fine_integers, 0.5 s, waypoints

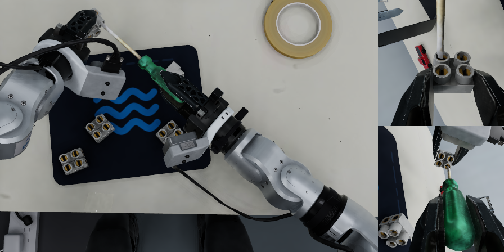R 293 11 111, 66 75 -4, 28 -20 94, 23. L 379 125 104, 73 -29 -61, -49 40 -77, 36. Camera 143 4 728, 14 -4 -99, -1 -100 4
29320,1148,11091,10715,17964,19796,2283,37887,12537,10352,-11516,21128,-9003,3594

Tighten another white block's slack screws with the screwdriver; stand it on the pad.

29884,1916,10849,17608,15792,22856,0,37872,12588,10325,-11517,21121,-9002,0
